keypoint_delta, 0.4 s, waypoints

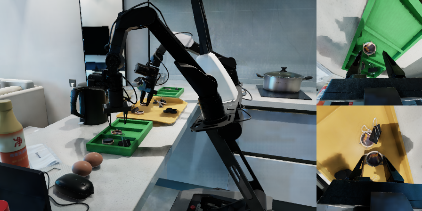R -74 340 1211, -27 93 -23, -66 0 75, 45. L -163 329 871, -3 99 16, 96 -2 28, 51. Camera 389, 0 28 96, 100 0 0

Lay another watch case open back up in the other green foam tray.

R546479653489500510507501495 L581497615508501481511500521
